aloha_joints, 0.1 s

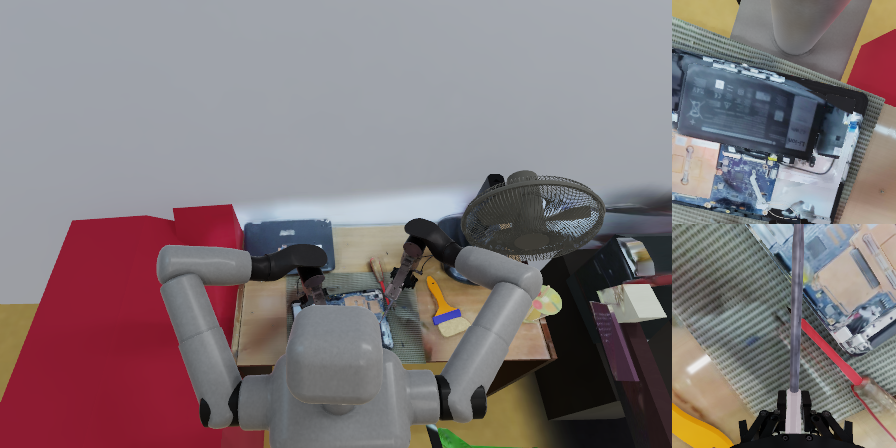R joints 94 40 -125 -81 7 -22 59, 419 -220 43, -11 8 -99, 53 85 1, 14. L joints -108 24 124 -108 -14 7 -60, 330 68 114, -1 -1 -100, -36 93 0, 22. Camera -131 5 1293, 54 -1 -84, -2 -100 -1
[-1.891, 0.412, 2.163, -1.887, -0.243, 0.123, -1.043, 0.32, 1.646, 0.691, -2.189, -1.407, 0.117, -0.377, 1.024, 0.19]

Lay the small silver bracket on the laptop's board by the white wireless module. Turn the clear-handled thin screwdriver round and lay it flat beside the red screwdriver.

[-1.907, 0.402, 2.178, -1.886, -0.252, 0.120, -1.033, 0.30, 1.641, 0.667, -2.203, -1.412, 0.005, -0.469, 0.975, 0.00]
